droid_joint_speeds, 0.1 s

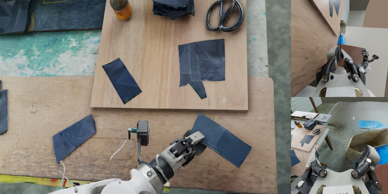R joints -80 -58 121 -131 -35 -8 79, 453 -354 283, 93 23 -28, 24 -97 -1, 126. L joints 45 -26 4 -126 -54 -9 25, 379 86 68, 72 -63 -29, 22 -20 96, 2. Camera 165 5 885, 34 24 -91, 8 -97 -23

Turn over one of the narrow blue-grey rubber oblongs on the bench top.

[0.00, 0.00, 0.00, 0.00, 0.00, 0.00, 0.00, 0.00, 0.00, -0.05, 0.01, 0.04, -0.10, 0.13, 0.00, 1.00]
